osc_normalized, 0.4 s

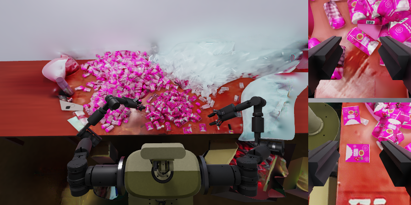R 428 -382 124, 0 62 -79, 100 0 0, 54. L 585 143 94, 30 -57 -77, -82 -56 10, 49. Camera -116 18 1269, 53 2 -85, 0 -100 -2

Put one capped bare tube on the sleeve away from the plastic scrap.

[0.000, 0.000, 0.000, 0.000, 0.000, 0.000, -0.46, 0.133, 0.239, -0.106, 0.066, -0.131, -0.135, -0.30]
